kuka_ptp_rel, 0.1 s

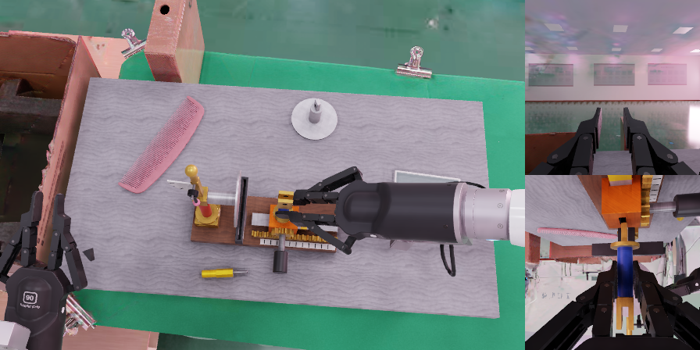R joints -72 49 53 54 5 -61 151, 443 -15 273, 11 86 -50, -99 12 -1, 16. L joints 170 -59 -130 -59 -53 88 107, 404 294 346, 94 -4 34, -4 -100 0, 24. Camera 232 3 990, 34 3 -94, 8 -100 0

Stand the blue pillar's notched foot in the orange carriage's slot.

R: PTP_REL {A1 -0.17, A2 0.10, A3 0.05, A4 -0.19, A5 0.04, A6 -0.12, A7 -0.07}
R: GRIP(0.0)
